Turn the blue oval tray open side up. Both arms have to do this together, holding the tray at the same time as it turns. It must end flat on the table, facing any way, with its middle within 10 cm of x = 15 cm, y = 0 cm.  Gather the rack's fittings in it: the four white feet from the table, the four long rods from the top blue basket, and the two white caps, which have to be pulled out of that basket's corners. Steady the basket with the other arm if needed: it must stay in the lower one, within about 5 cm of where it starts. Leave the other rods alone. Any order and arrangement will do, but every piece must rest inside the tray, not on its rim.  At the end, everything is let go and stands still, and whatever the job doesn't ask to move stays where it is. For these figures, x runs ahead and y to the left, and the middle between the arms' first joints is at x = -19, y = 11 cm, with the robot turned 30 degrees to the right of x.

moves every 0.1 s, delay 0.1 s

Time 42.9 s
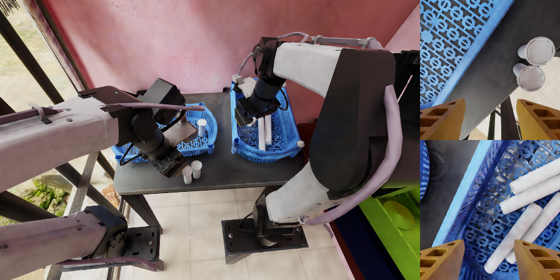C553 R541608354500596527592490538049 L482612315514597522570506429050

R536488495510546511500 L523488496498514496500
R521490496507531508500 L515489502501508497500
R508491499505517505500 L511490506502504497500
R503491500505510503500 L510490507502502498500
R500491501505505502500 L509490507502501498500
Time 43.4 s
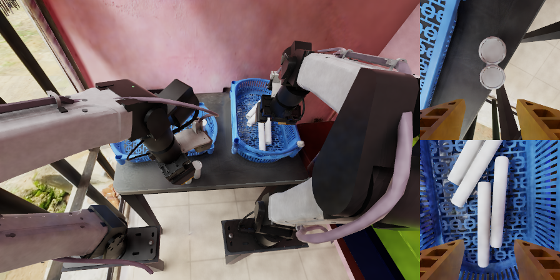C553 R553606352505594534599498490049 L487611311518598512557499418050

R500491501504503501500 L509490507502501498500
R500491501504503501500 L506493506
R500490501504502501500 L504497503
R500492501503502500500 L502499501
R499495501 L501499501
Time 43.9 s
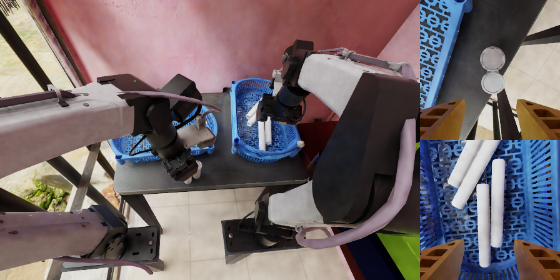C553 R554605352505593536599499487049 L489609312520597513556500417050

R499498501
R499498501
R499498501
R499498501
hold
R501498501
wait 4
R500504502501499500509 L501503501500498500500
R500511502501499500509 L502506501501497500500
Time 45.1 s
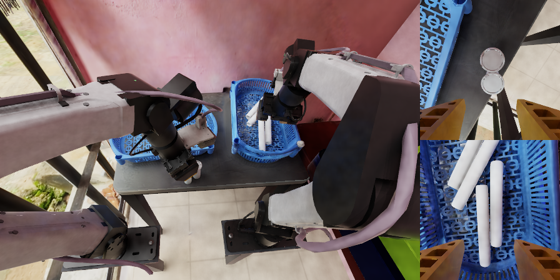C553 R554604353506593537599499486053 L490609313520597514556500417050

R500527501 L504517501500494500500
R499545495 L503529498499492501500
R498555491495499501500 L497539494496492503500
R498557490493499501500 L492541491495494505500
R498546489493499501500 L491531492496495505500
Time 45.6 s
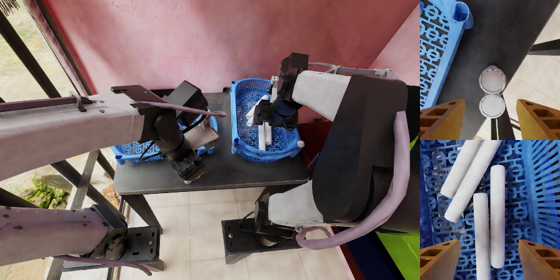C553 R554613355507590542599499486057 L494614315524596517559500419050

R498534489494499501500 L491523492497497505500
R498521491496499501500 L491516493498497504500
R498516492496499501500 L491513493498498504500
R498515492495499501500 L490513492498498504500
R498514492495499501500 L490512493498498504500
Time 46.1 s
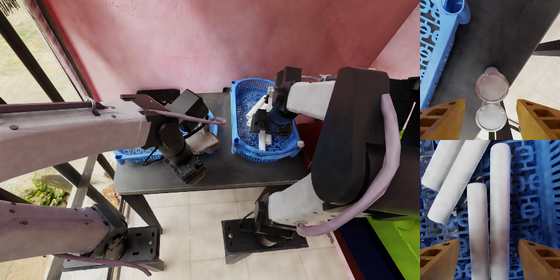C553 R554620355507591541599499486057 L494618315524596517560499420050

R498514492496499501500 L490512493498498505500
R498513493496499501500 L493508495498498504500
R498512494496499501500 L495505497499498503500
R498507496 L496504497
R499503498 L497502498
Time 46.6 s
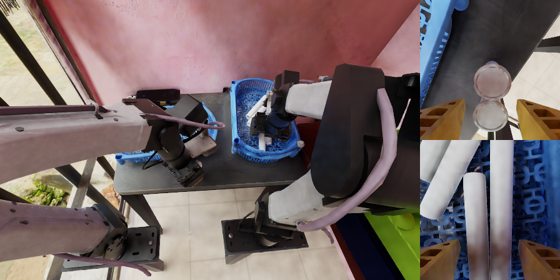C553 R554624353506593537599499486057 L492621314520597515562500421050

hold
hold
hold
hold
R500501500500500500472 L501500500500501499471
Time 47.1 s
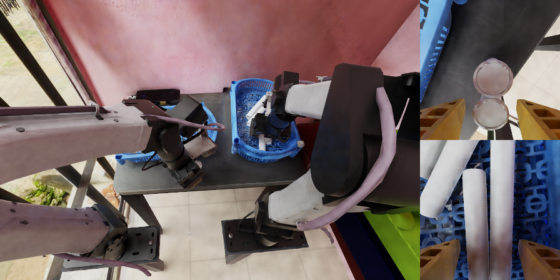C553 R554624353506593537599499486057 L492621313519597515562500422050

R500501500500500500472 L501500500500501499471
R500501500500500500486 L501500500500501499485
R500501500500500500491 L501501500500501500492
R500488500500500500491 L499489499500501500492
R500476500500500500491 L498477499500500500492
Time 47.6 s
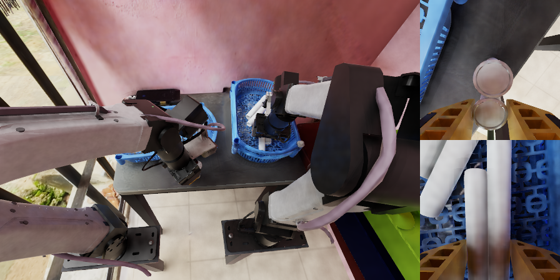C553 R554624353506593537599499486040 L491621313519597515562500422029

R493452501501495500490 L493454503
R487432506504490500490 L492433514505500496490
R464430514508472500490 L477432533508501493490
R440440514509456502490 L461444545508501493490
R419465506505442503490 L447465550506504495490
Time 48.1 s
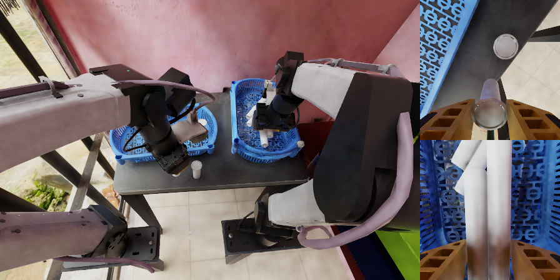C553 R544608349498595531600500508040 L479604316515598512567499426029

R412480501503435503490 L445478552505508496490
R408488499502432504490 L443488553504510497490
R408492497501431504490 L442491553505511497490
R408495497502430505490 L442503553505511497490
R407498497502430506490 L442514553506511497490
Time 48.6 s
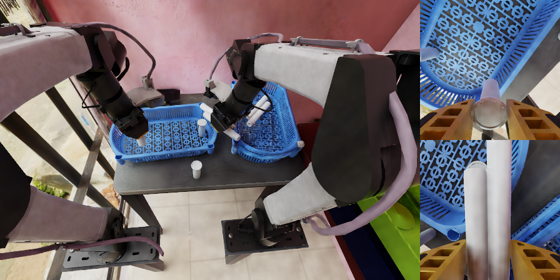C553 R513608347475596514565506576040 L455602334516598512569497427029

R412512496502433507490 L456527543506510497490
R417524495501437507490 L470532532506508497490
R441533496502454506490 L487530519505506497490
R461536499503469506490 L496531508503504497490
R480531502503484505490 L501524499500503496490
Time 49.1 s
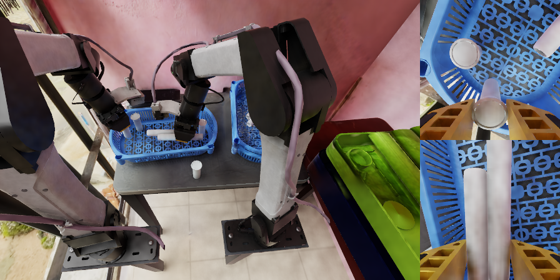C553 R483621345470595487493511599040 L439615349517597515563501423029

R490531500501491504490 L501515499500501496490
R496525494499495502490 L501506501501501497490
R497517493498497501490 L500502502501500497490
R496506495 L500501501501500497490
R495501497 L500501502501500497490
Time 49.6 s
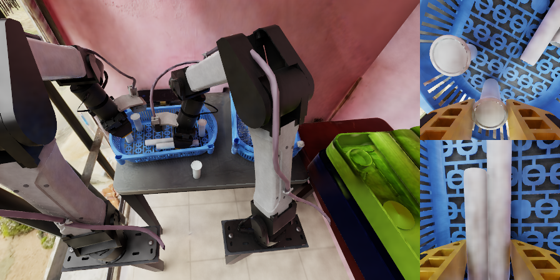C553 R480631346469594487483508598040 L440620348518597514562500421029

R495500496 L500501502501500497490
R495500496 L500501502501500497490
R496500496 L500501502501500497490
R497501497
R498501498
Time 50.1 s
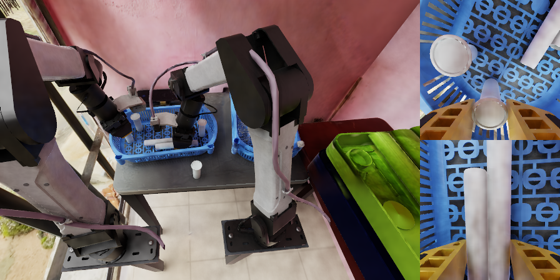C553 R479631345468594487483508598040 L440620348520597514562499421029

R499500498
R499501498
hold
hold
hold
R500501499499500500514 L499500500500500501514
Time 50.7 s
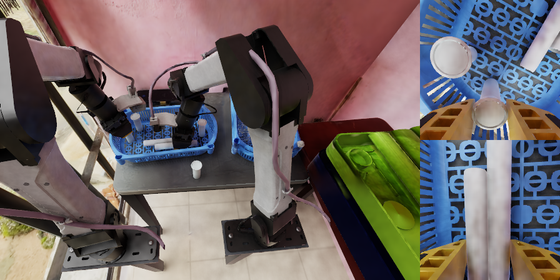C553 R479631345467594486482508598040 L440620348521597515562498421029

R500501499499500500510 L500500500500500501514
R503488506500500499506 L499489502500500500510
R507474514 L499478503
R518451523503507500500 L500466505
R527432533506513502500 L500459509504501502500
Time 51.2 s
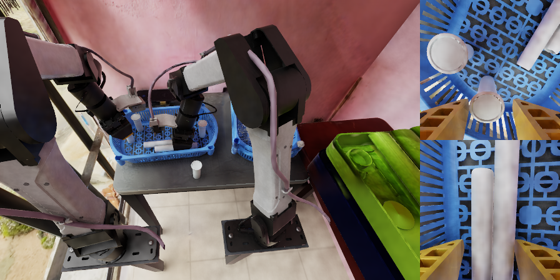C553 R480629343471593480482515597050 L440617347522597511562495422042

R545430541509533502500 L517467500505508504500
R554431548513549501500 L534475489505516506500
R562445545511563499500 L555482475504525509500
R568463537506570497500 L566490462501530511500
R571476531502575496500 L569494456499532512500
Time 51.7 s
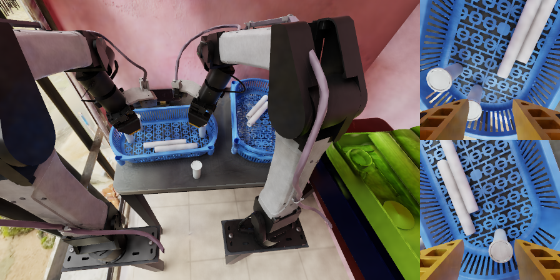C553 R497609356464593503528507596050 L453610344520597510547499412042

R573479530501577496500 L566495456499532513500
R574477531502579496500 L564495458500531513500
R576476532504580496500 L563495459501530513500
R579484533505581495500 L559495463502527513500
R582490535507581495500 L555494467502524512500
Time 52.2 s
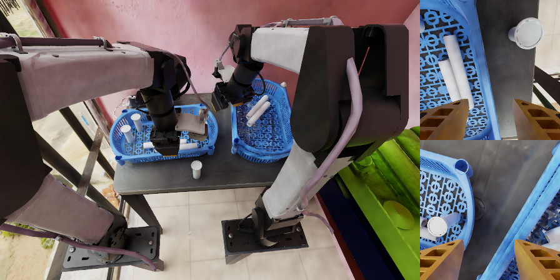C553 R524606367487595527596505528050 L487610323508600497492498400042

R580489537508579494500 L538494482503515509500
R578488536508576494500 L524493494505508505500
R561482529508559494500 L510492502505502503500
R546479520508543494500 L505491504505500502500
R531478514508527495500 L503492504504500502500
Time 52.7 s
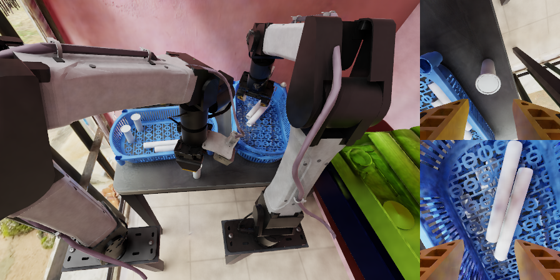C553 R545608377515595526588499452050 L497610317501600496477497403042

R523480511508517495500 L503492504504500502500
R519482508506511495500 L503492504504500501500
R518483507505509495500 L504492504504500501500
R518483508505507495500 L503494503503500501500
R517483508505507495500 L501496502
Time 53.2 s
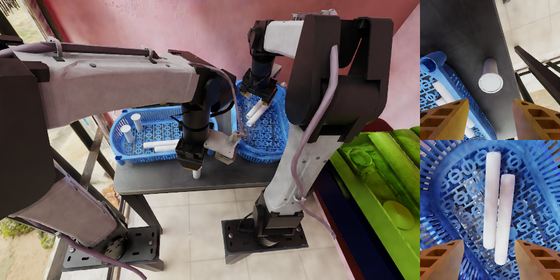C553 R547606378519595527583499444050 L498609318500600499477499403042

R514485507505505496500 L500498501
R509491503503503497500
R505495500
R502495501
R500496501
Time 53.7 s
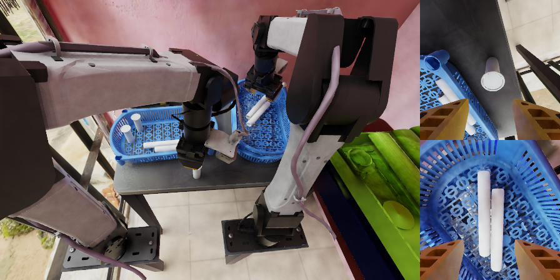C553 R550604380524593529580498440050 L497609318499600500477500403042

R499496501
R499497500
R499497500
R499497500
R499497500
R499497500
R499497500
R499497500
R499498500
hold
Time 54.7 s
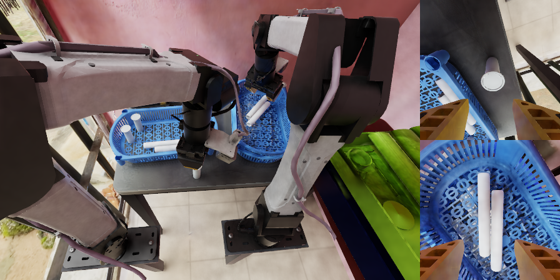C553 R551603380524592529580498440050 L498609318499600500477500403042

hold
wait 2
R500504500500500501507 L500503500500500500510
R501508500500501501507 L500506499500500500510
R501520499 L499518498500500500505
R502533498 L498529497
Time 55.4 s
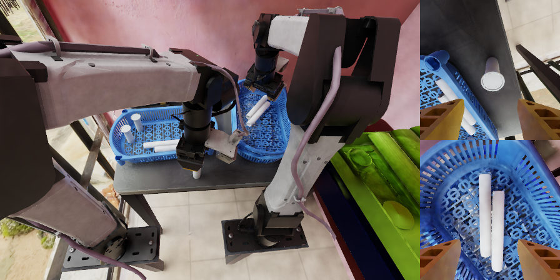C553 R550603382524592533580501440056 L499609319501600501477502403052

R502547492496501500500 L493537494497500502500
R501554488494501500500 L491538492496500503500
R501553488493501500500 L492530492496500503500
R501553488492501500500 L492523492496500503500
R501547488491501500500 L493516493496500503500
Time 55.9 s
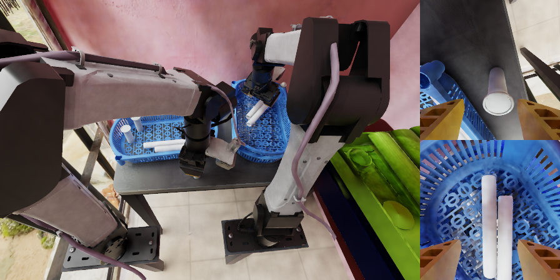C553 R551613383523590536580504440056 L499618319501600502477502403052

R501540487491501500500 L493514493497500503500
R501532487492501500500 L493513493497500503500
R501527488493501500500 L493512493497500503500
R501527488493501500500 L493512493497500502500
R501527488493501500500 L493512493497500502500
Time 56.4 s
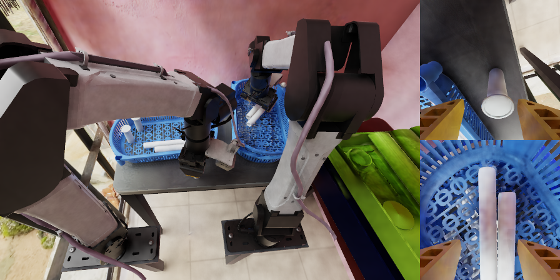C553 R551616383523591535580503440056 L498619319501600502477502403052

R501526488493501500500 L495509495497500502500
R501522489494501500500 L497505498
R501512494497501500500 L499502499
R501504498
hold
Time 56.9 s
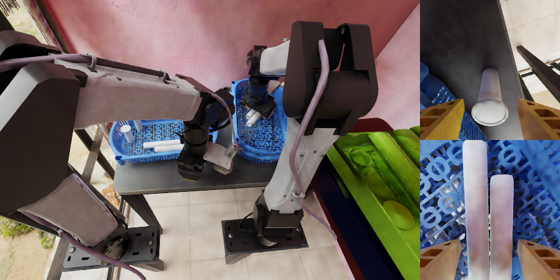C553 R551623379524593529579499439056 L497621318499600499477499403052

hold
hold
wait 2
R500500500500500500474 L500500500500500500468
R500500501500500500474 L500501500500500500468
R500500501500500500486 L500501500500500500485
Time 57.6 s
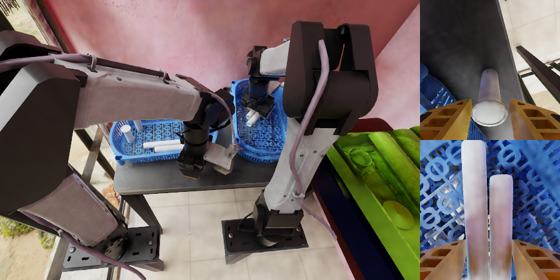C553 R551623379524593529579499439040 L497621317499600499477499403029

R500500501500499500491 L500501500500500500492
R500487500500500500491 L496488501500494500492
R500473500500499500491 L492475502500489500492
R492450500501492499490 L481453509501470499490
R484429504504485499490 L476432523506452497490
R461428506509465500490 L471436530510438496490
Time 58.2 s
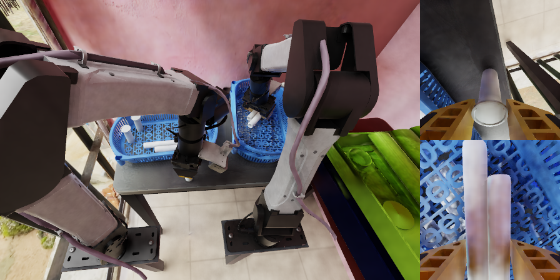C553 R551618374524595520581493441040 L489612316494600492498492400029

R440436506511448500490 L468453530510432496490
R422459496508433499490 L462471526507429498490
R416479488504426498490 L460478524505427499490
R416492481502423497490 L460478523506427499490
R416495478502421497490 L460477523507426500490
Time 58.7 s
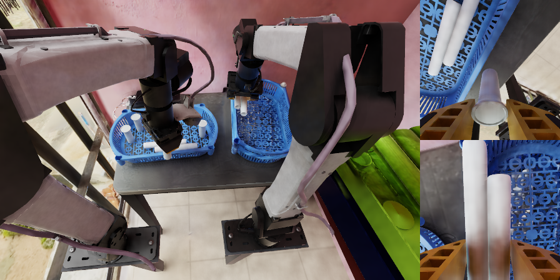C553 R526605374501593537599496510040 L473603324498600494576498435029

R415492478503420497490 L459480523507426500490
R414490478504420498490 L458484524507426500490
R414494479504420499490 L457500523506426501490
R413497482504420500490 L457513523505427501490
R418511483505423502490 L462528519503434501490
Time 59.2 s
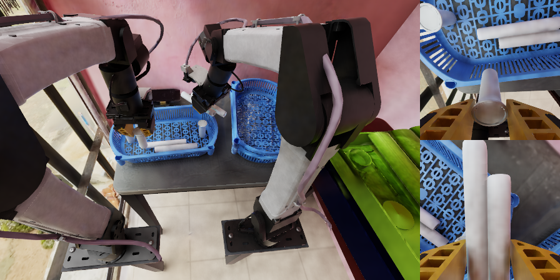C553 R499608366477594523557494582040 L457602331500600498599500513029

R422523484505427503490 L466539510498441500490
R443533487504446504490 L478540504498459500490
R461537491504463504490 L487537501498474501490
R477533496504479505490 L494524498499486501490
R487535492501487504490 L495514498499491501490
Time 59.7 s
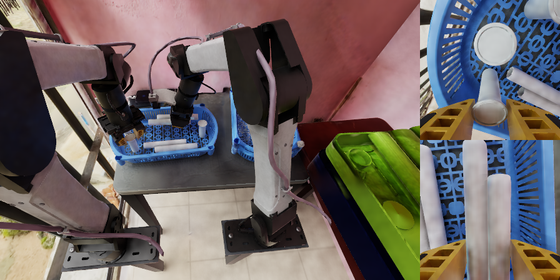C553 R477622363467594505491492599040 L448618336501600499577500564029

R492528488498492502490 L495505500500494501490
R493518488497494502490 L495501501500496501490
R491505491499495503490 L495500501500496502490
R490500493499495503490 L495500501500497502490
R491499491498495502490 L494500501500497502490
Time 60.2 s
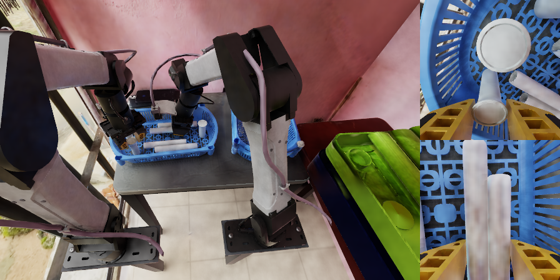C553 R477632363466594504486490599040 L448620335501600498575500567029

R492499492498496502490 L495499501501497502490
R492499492498496502490 L495499501501497501490
R492499492498496502490 L497499501
R492499493499496502490 L497499500
R494499495499497502490
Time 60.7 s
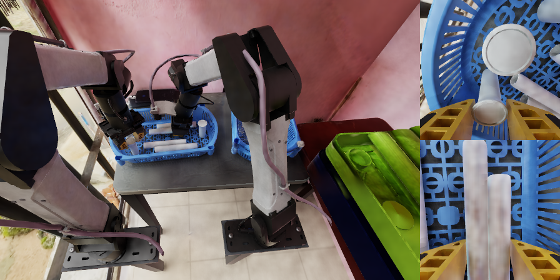C553 R476632361465594503484491598040 L448620335501600498573500569029

R497499497
hold
hold
hold
hold
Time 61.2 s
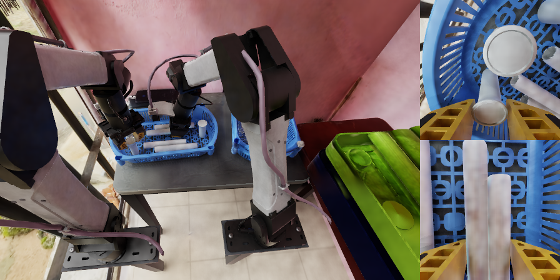C553 R475631360464593501482492598040 L447620335501600498573500569029

R501500501500500499514 L499499500500500501514
R501500500500500499510 L499500500500500501514
R503489503501500500506 L499487502500500501510
R506478505 L500474504
R519456509502504501500 L504464509503501500500
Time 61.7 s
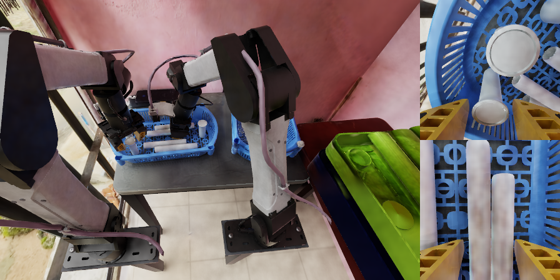C553 R476632358466594498482495598050 L447619333501600494572504569042

R529434516505508503500 L508458517508502499500
R549424532509522506500 L533464521512505496500
R562424543512533508500 L556472525516508493500
R573441544510542507500 L580476528519510489500
R577459538506546506500 L590475529521510486500
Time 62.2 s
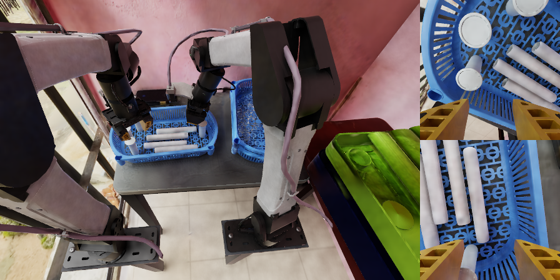C553 R493613365464593508504493600050 L456610339502600505577495564042

R579472532502548505500 L595475526520510484500
R580477530501550505500 L596474524519510483500
R581478532502551505500 L596473523518510483500
R582477532503552505500 L596473524517510484500
R584482534503552505500 L596476524516511485500
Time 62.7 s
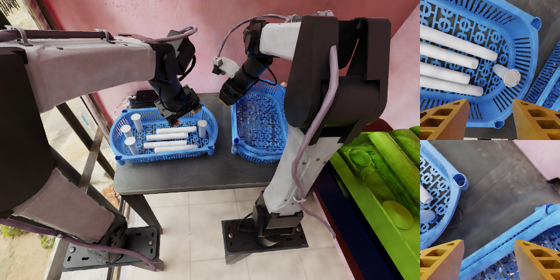C553 R528606380472591532566494575050 L496601352524590537583461541042

R585484538504553504500 L596481522515511486500
R586480541505553504500 L598485525516512487500
R586480540503553504500 L600488529517512488500
R583478536503551504500 L595498533515510491500
R579475533503549503500 L589507534513509493500
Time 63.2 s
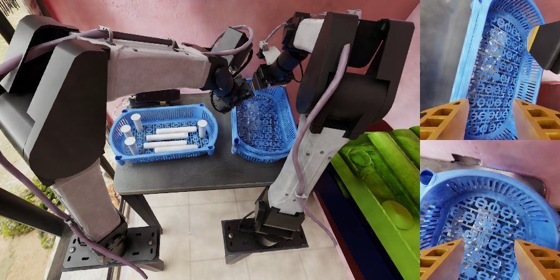C553 R556602393490589545596498527050 L532597364545574550578440517042

R559479523503538502500 L562508524509506496500
R541484515503527500500 L538505513505504498500
R524488507503517499500 L520497505503502499500
R517489505503511499500 L517490504504502498500
R515489504503508498500 L515491502503502498500
